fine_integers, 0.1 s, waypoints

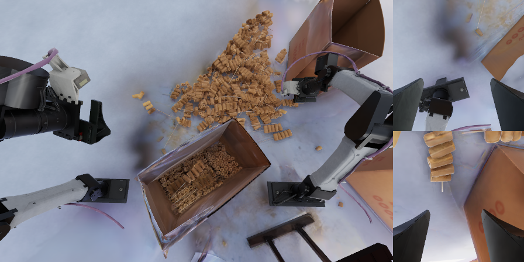R 470 -525 115, 25 -3 -97, 97 4 25, 67. L 185 297 418, 45 -18 -87, -30 -95 5, 87. Camera 53 6 830, 28 1 -96, 2 -100 -1
47004,-52485,11492,20401,21079,2308,6707,18509,29740,41823,29007,-4229,7357,8665

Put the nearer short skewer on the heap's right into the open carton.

46458,-52519,9180,20447,21378,1937,6736,20425,33493,41838,28862,-4576,7151,8700
